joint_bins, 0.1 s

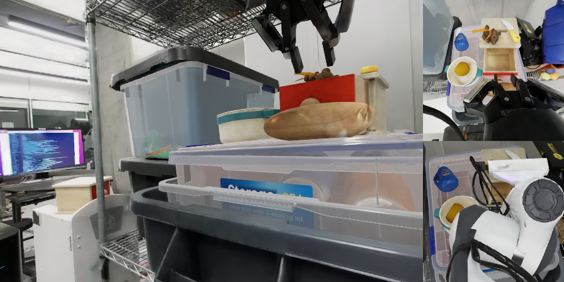R joints -4 -6 -8 -125 15 155 158, 641 -125 375, 59 0 -81, -2 -100 -1, 39. Camera 273 -235 269, 75 66 -2, 66 -75 -5

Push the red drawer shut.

128 128 128 126 130 130 127 116
